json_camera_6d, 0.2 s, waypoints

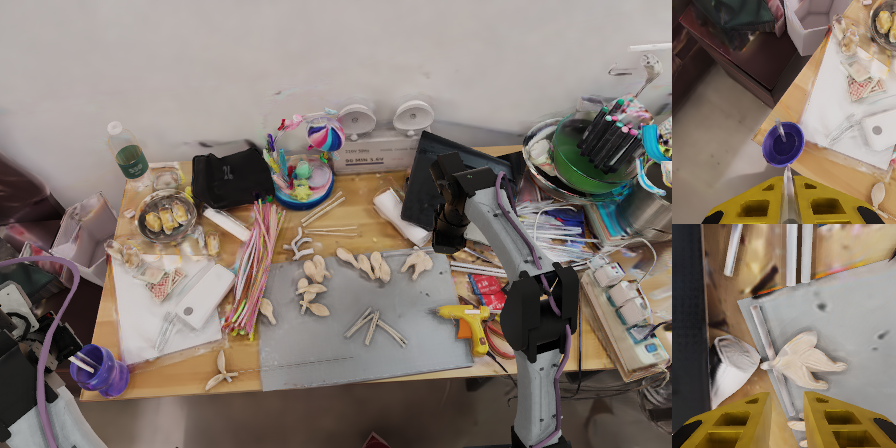R 232 39 1079, -3 44 90, -14 89 -44, 16. L -439 173 741, -39 0 92, 77 -55 33, 5. Camera 1061, 0 -50 -87
{"right": {"position": [0.232, 0.039, 1.079], "rotation": [0.990, 0.138, -0.036, -0.140, 0.888, -0.439], "gripper": 0.016}, "left": {"position": [-0.439, 0.173, 0.741], "rotation": [-0.509, -0.835, -0.211, 0.769, -0.551, 0.325], "gripper": 0.005}}

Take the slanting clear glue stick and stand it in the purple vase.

{"right": {"position": [0.244, 0.059, 1.103], "rotation": [0.989, 0.133, -0.070, -0.151, 0.855, -0.497], "gripper": 0.016}, "left": {"position": [-0.441, 0.172, 0.738], "rotation": [-0.488, -0.846, -0.216, 0.790, -0.533, 0.303], "gripper": 0.000}}
